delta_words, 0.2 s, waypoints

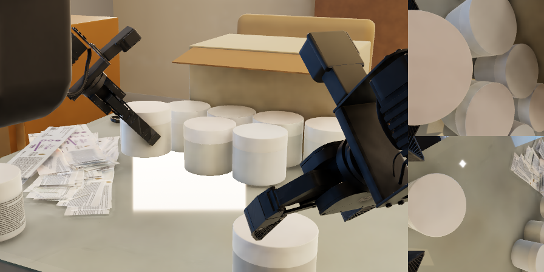R 105 289 595, -29 71 65, 91 0 41, 108. L -103 344 1101, 63 73 26, 38 0 -93, 99. Camera 397, 0 30 95, 100 0 0

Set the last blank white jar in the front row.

R right 2 down 9 near 14 tipnear 1 open 1 L right 5 up 4 away 10 tipaway 1 tipright 1 close 40
